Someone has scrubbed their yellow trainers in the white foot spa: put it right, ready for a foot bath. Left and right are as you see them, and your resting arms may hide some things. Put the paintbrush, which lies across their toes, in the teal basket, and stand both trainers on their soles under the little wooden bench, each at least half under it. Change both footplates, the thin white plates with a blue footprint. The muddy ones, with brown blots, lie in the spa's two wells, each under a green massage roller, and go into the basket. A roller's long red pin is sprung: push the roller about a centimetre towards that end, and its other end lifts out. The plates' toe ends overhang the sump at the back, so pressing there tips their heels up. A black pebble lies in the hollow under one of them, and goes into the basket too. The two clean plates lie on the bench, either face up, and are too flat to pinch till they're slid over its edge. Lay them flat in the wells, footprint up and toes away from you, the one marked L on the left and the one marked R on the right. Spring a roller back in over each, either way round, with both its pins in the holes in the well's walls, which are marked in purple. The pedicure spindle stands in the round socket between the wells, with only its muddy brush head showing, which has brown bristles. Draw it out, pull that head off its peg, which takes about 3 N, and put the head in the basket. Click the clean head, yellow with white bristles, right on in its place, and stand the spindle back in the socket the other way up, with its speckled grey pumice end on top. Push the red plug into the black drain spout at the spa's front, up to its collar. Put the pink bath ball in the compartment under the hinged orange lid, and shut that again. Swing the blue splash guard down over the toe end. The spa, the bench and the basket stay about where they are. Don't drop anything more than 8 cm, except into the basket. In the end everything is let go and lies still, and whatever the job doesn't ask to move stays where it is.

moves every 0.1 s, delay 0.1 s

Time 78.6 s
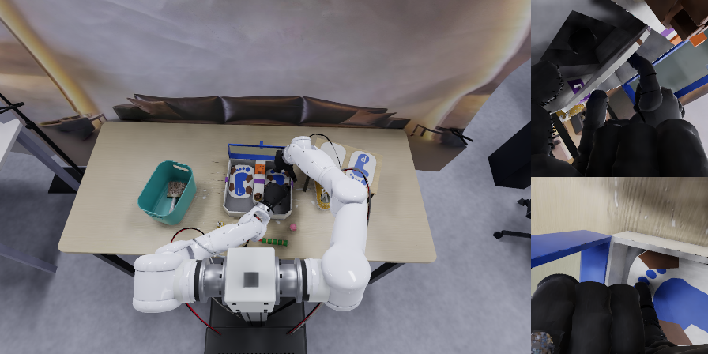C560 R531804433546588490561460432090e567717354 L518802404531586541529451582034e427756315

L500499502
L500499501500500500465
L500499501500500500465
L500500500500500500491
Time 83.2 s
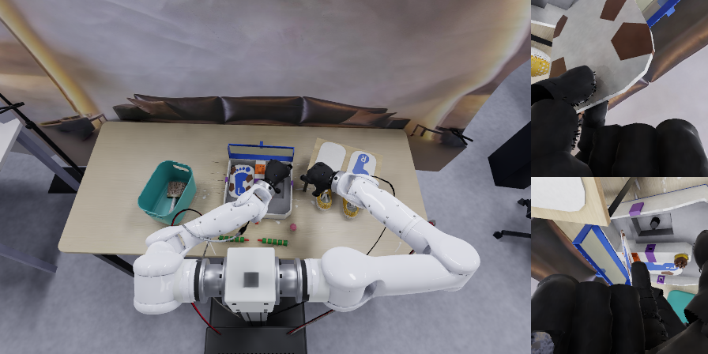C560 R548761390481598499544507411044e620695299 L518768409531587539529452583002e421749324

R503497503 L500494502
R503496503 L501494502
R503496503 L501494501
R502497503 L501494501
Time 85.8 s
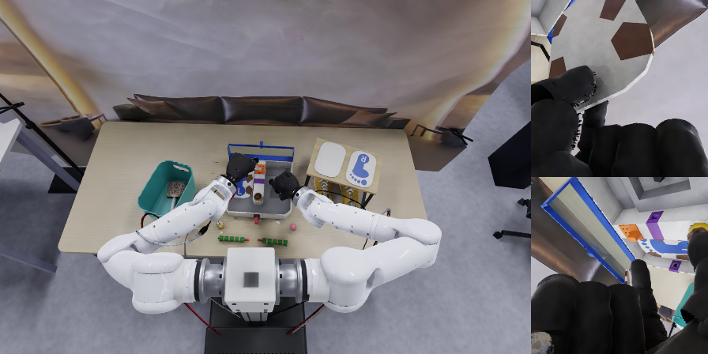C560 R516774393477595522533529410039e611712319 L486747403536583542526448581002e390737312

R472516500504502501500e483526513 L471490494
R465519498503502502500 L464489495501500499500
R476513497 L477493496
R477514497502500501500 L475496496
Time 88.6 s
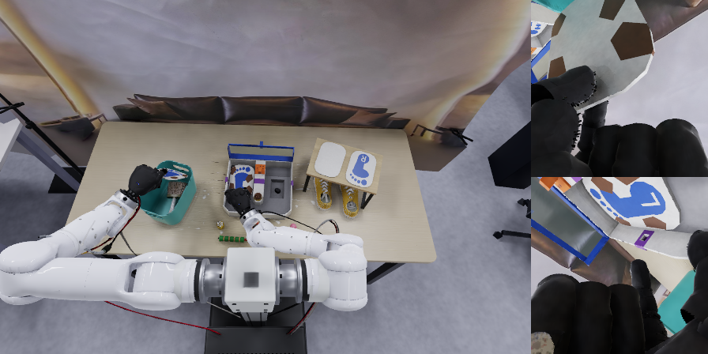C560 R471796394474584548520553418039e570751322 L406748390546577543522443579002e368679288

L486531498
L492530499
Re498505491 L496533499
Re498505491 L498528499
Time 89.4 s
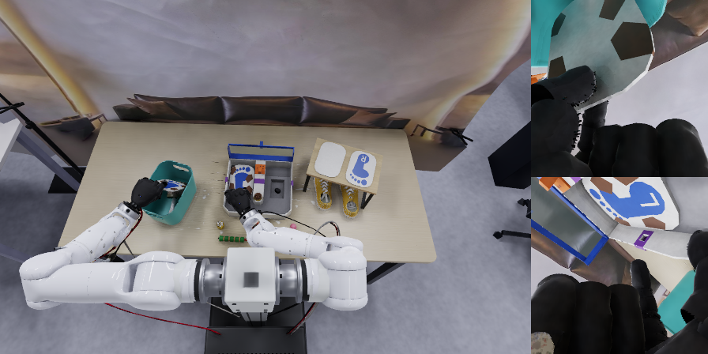C560 R471796394474584548520553418039e570753320 L402770389547577543522443579002e367699288

L498513500
L499510500
Re499503494 L499509500
Re499504493 L499509500
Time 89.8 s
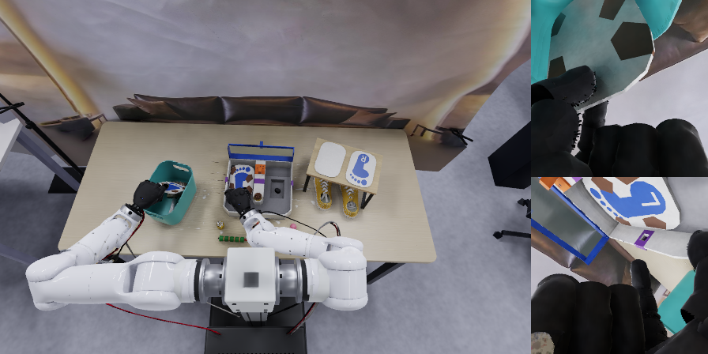C560 R471796395474584548521553418039e570753320 L402774389546577543521443579002e368704288

L498509499
L499509499
L499508499
L499505499500500500535
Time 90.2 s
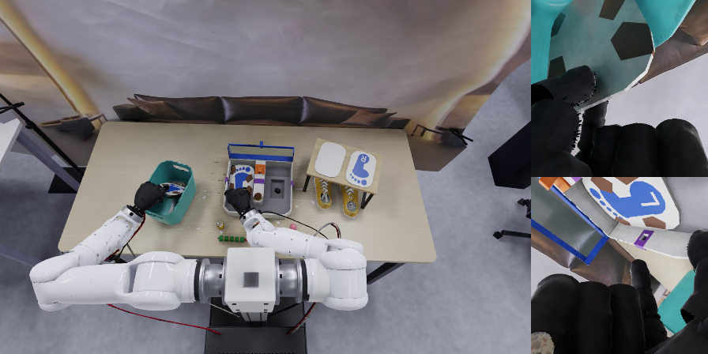C560 R471796394474584548520553418039e569754318 L402777389546577543521443579002e369706288

L499503500500500500535
L499502500499500500520
L499502499
L498502499
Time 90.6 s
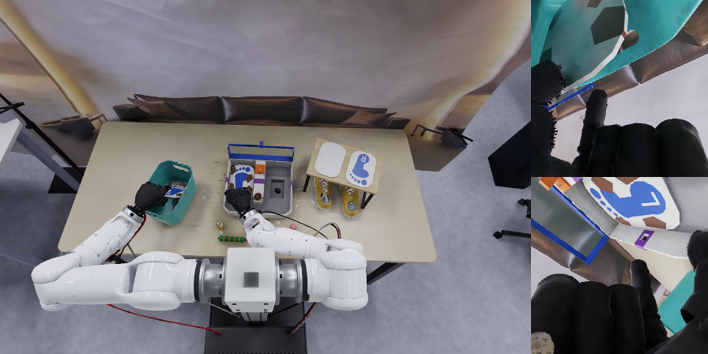C560 R471796395474584548520553418039e569754318 L402778390547577543521443579032e369707288

L498502499
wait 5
L496493496
L492487493
L495476494499501502505
L500470496497501504505
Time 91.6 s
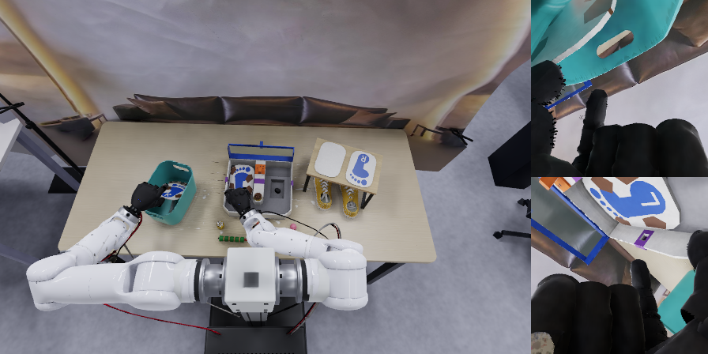C560 R471796394474584548520553418039e569754318 L399775388546578542521444580033e368702288

L515480506493502507516
L529493515491503510514
L529495515494503507507
L529493518494503507515
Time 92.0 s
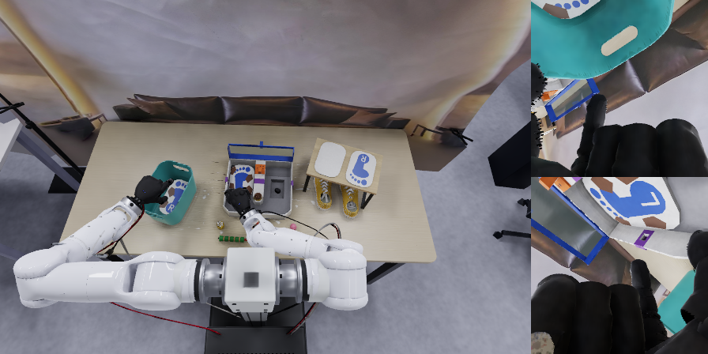C560 R471796394474584548520553418039e569754318 L405770390538587532528456585048e367694288

L531497519491503509514
L529493519494503507506
L528494519495503507513
L530497521493504509513
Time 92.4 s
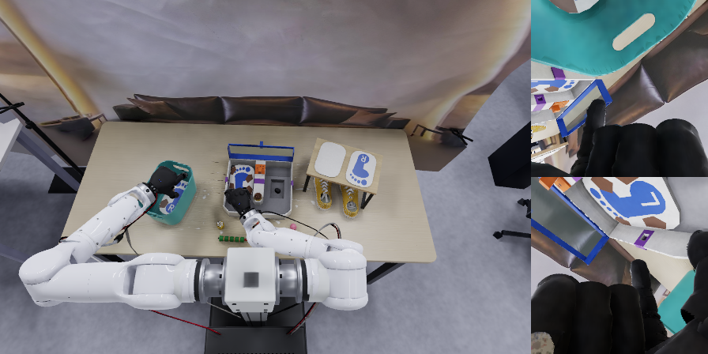C560 R471796394474584548520553418039e569754318 L415771397528594518536472589064e368701290

L528494519495504507506
L528494522496504508510
L530499523494504510510
L528498520496504507505
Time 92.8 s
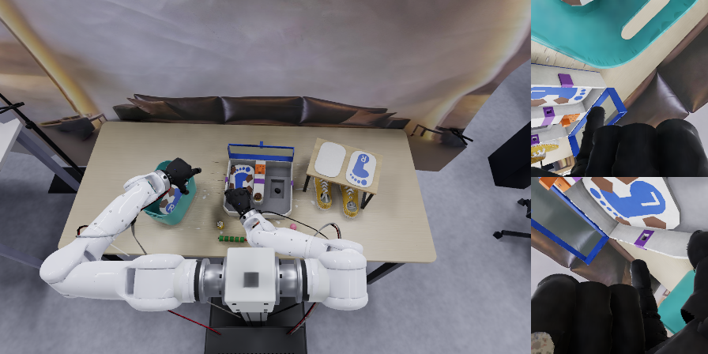C560 R471796394474584548520553418039e569754318 L425772404515599506543488589079e372714297

L526500520497505508507
L527506522495506511507
L526503519496506509500
L525503520498506509500
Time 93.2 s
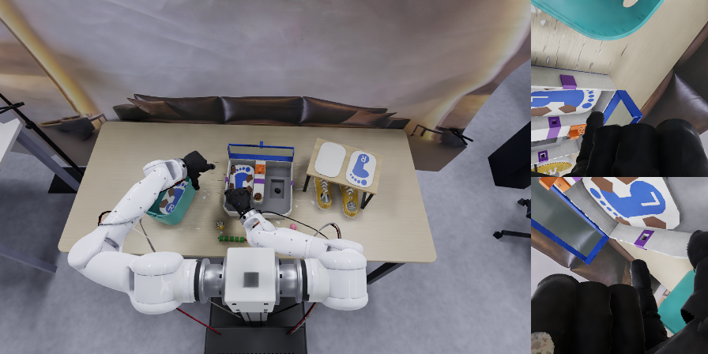C560 R471796394474584548520553418039e569754318 L435775411501600497550502586087e380724310

L525508522497508511500
L524507517497507508500
L522507518498507509500
L523512520498509512500
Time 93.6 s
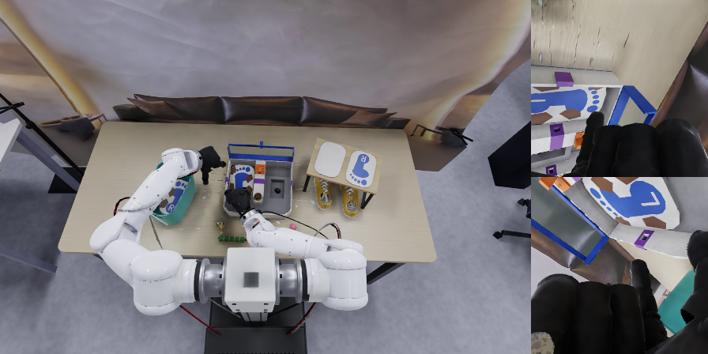C560 R471796394474584548520553418039e569754318 L443778418487599493558514581087e390728323

L521509516499507509500
L520509517499507509500
L520512518498508511500
L521509515498507508500
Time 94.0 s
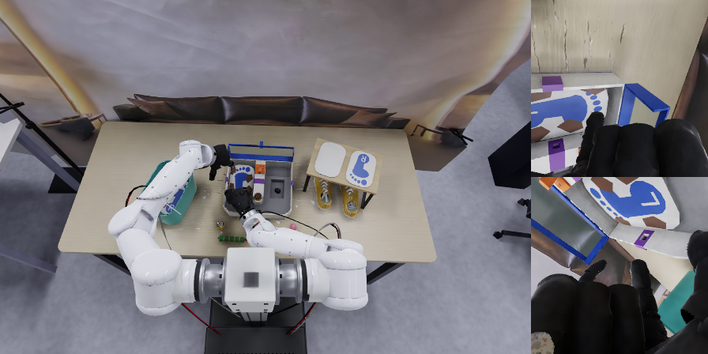C560 R471796394474584548520553418039e569754318 L451783425471595492563525573087e400728334

L516507513499506507500e520487521
L512507512500505507500e517485519
L511505511500505506500
L509504509500504505500
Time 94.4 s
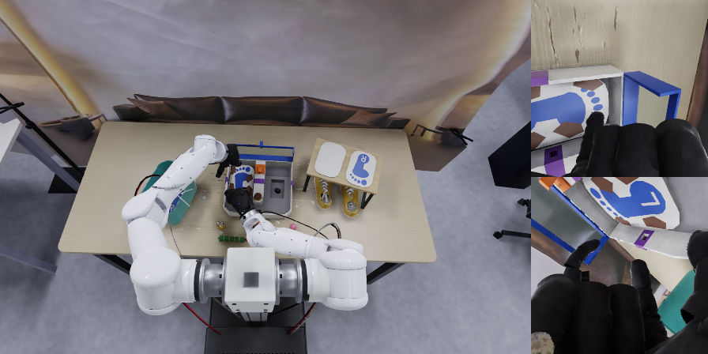C560 R471796394474584548520553418039e569754318 L457787430461592493566533567087e409724343

L508503507499503504500
L507503505499502503500
L506502506500502503500e508488509
L506502505500503503500e507486509
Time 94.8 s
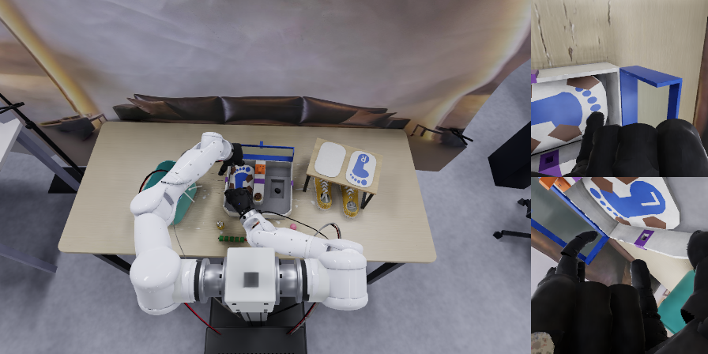C560 R471796394474584548520553418039e569754318 L460788433457590493567538564087e414722346

L504501506501503504500
L505502506500502503500
L504501504
L502499502
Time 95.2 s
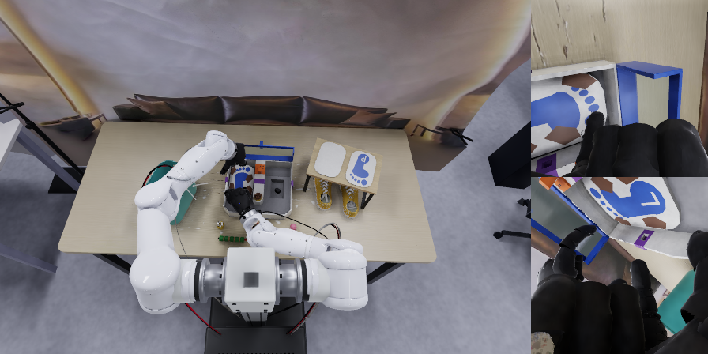C560 R471796394474584548520553418039e569754318 L462790434453588494568541561087e418719349

hold
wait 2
L501505500
L501511500
L500518499
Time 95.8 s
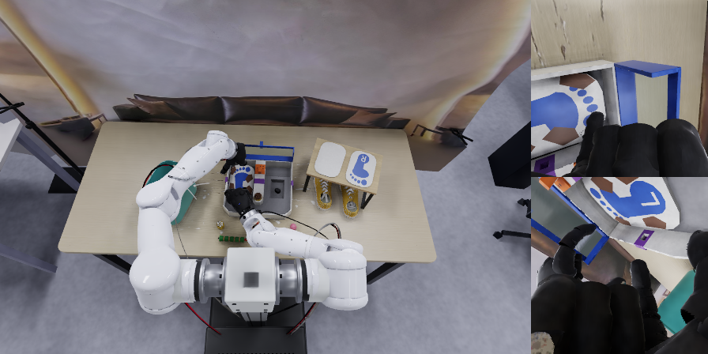C560 R471796394474584548520553418039e569754318 L462790435452588494568541561087e419719350

L500520499
L500516499
L500512499e503497502
L500511500e503496502
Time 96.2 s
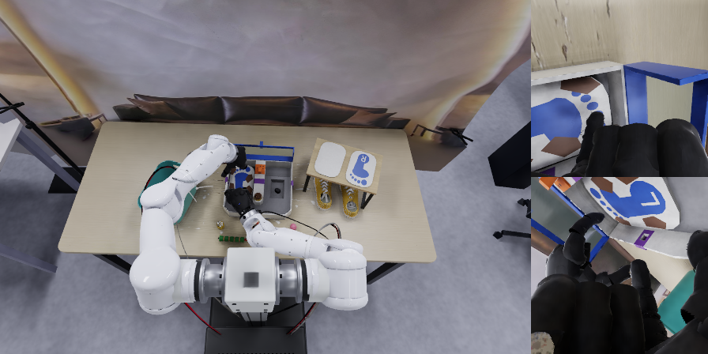C560 R471796394474584548520553418039e569754318 L462797435453588494568541561087e421720350

L498508501
L500506501
L501506501
L501507501
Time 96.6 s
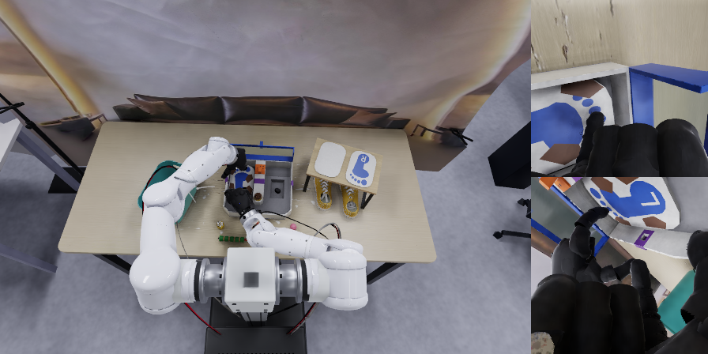C560 R471796394474584548520553418039e569754318 L462800435452588494568541561087e422720350

L500508501
L500507500
L500505500
L500503500
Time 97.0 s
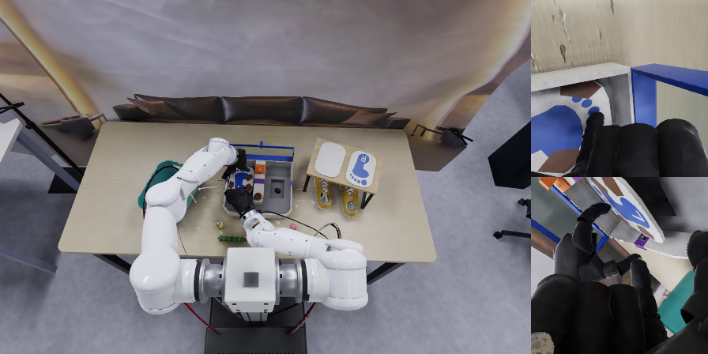C560 R471796394474584548520553418039e569754318 L462802435453588494568541561088e424720350

L500502500
hold
hold
hold
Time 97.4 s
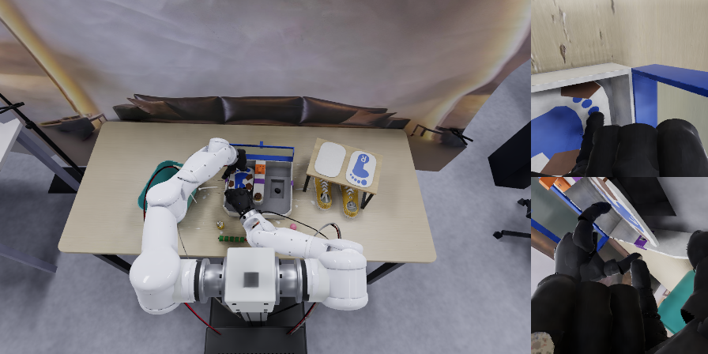C560 R471796394474584548520553418039e569754318 L462802435452588494568541561088e424720350

R501506505
R501511510501500500500
R503515515
R503514516501500500500
R503511516
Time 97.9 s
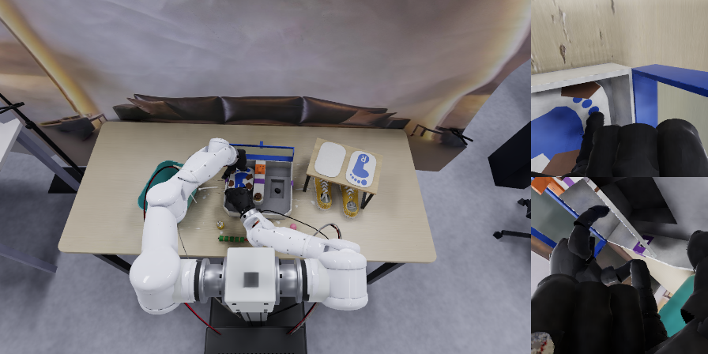C560 R471800398473583548521554419039e567754318 L462803435452588494568541561088e425720350

R503507510
R502504509
R502503509
R502502510
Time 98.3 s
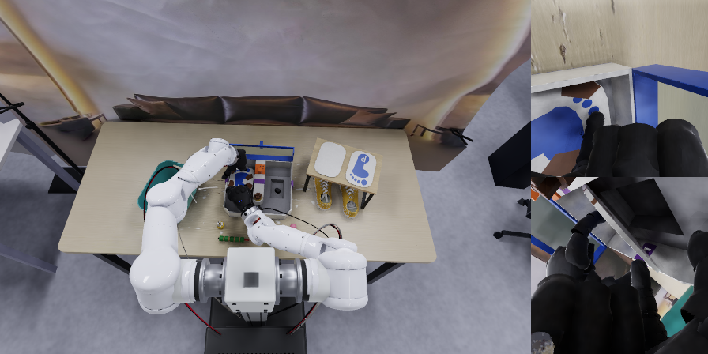C560 R471803402473583549521555419039e565755319 L462803435452588494568541561088e425720350

R502502510
R501502508
R502502508
R502502508
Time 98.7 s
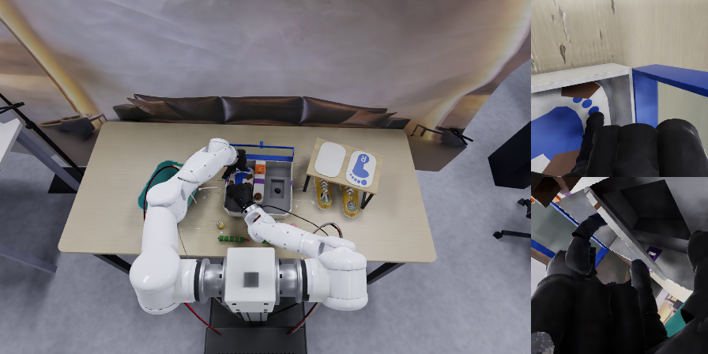C560 R471804405473583549521555419039e563754320 L462803435452588494568541561088e425720350

R502501507
R501500504
R501500502
R501500502501500500461
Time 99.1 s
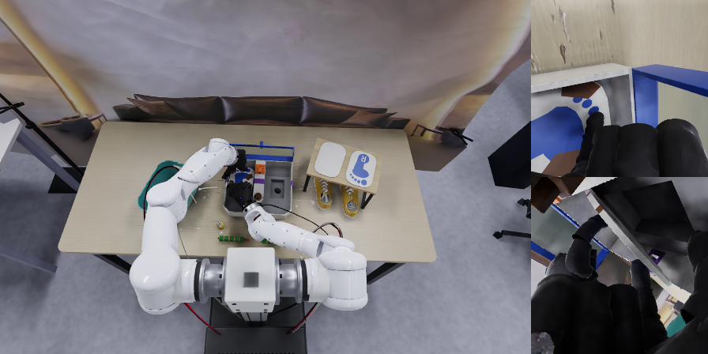C560 R471804406473583549521555419039e562754321 L462803435452588494568541561088e425720350

R501500502501500500461
R502501501500501499493
R502502500499501499494
R502502500499500499494
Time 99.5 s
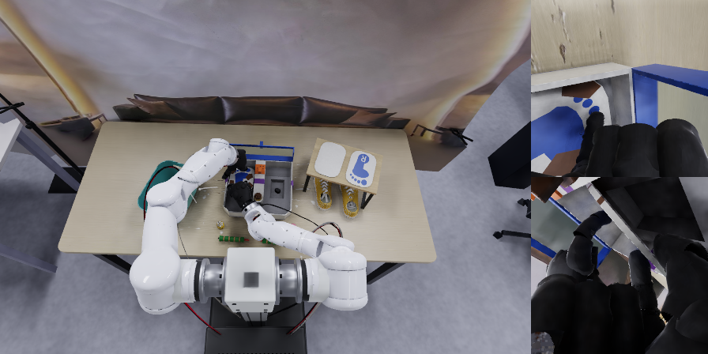C560 R471803407473582550521556419009e562754321 L462803435452588494568541561088e425720350

R502502500
R501502500
R501502500
R501502500
R501502500
R501502500
R501502500
R501502500
R501502500
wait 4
L500492500
L500484500
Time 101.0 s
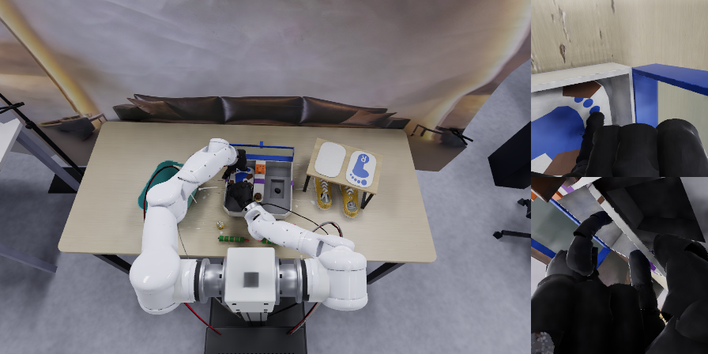C560 R471803407473583550521555419009e562754321 L462802435452588494568541561088e424720350

L498472501
L497463501
L497466502
R500496500 L492468500502501499482
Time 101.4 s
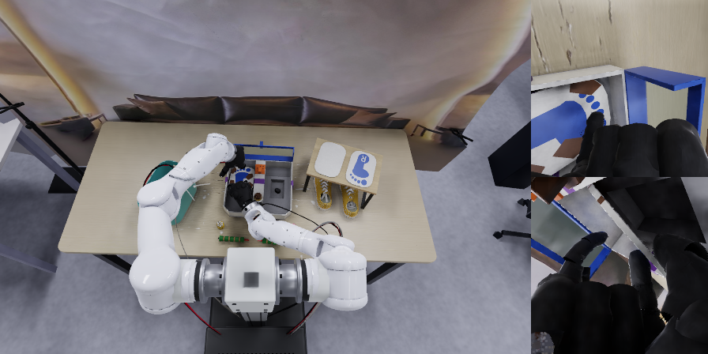C560 R471804407473583550521555419009e562754321 L460793434452587493567542561088e418717350

R500490501 L485468497501500499482e473482497
R500486503 L480466497501500499493e472478497
R498474505 L474462494502500500485
R498462508 L469459488502499498483
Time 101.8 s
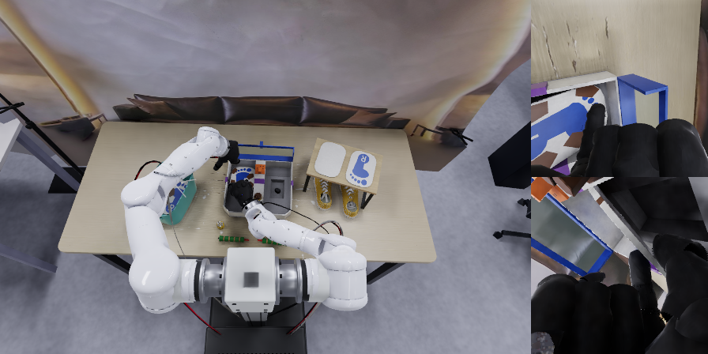C560 R472802407475584547521553418008e564753322 L454781431453588493568541561066e408711348

R497454510503500502494 L472467483502496495483
R496453509504500502500 L477476479501495494491
R495453507504499502500 L480483477500495493500e466486477
R495451507504499502500 L480488475501493492500e466487473
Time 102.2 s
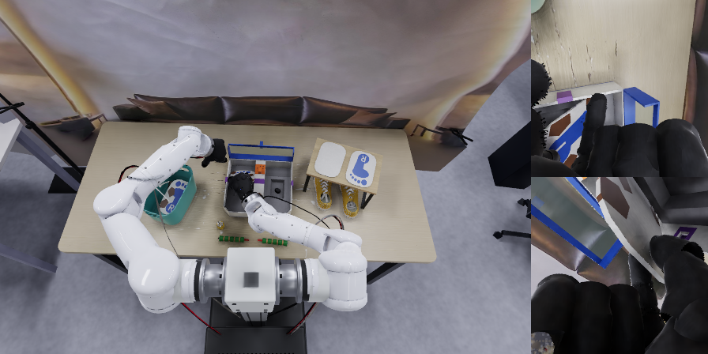C560 R473790409476585547521552417004e568750325 L443770423459591491567537564044e393707339

R496449507504499502500 L479492472501493492500
R495449506504499502499 L481495469500493491500
R495458505504499502499 L483498469500492491495
R495466504504499503499 L484500468500491490495
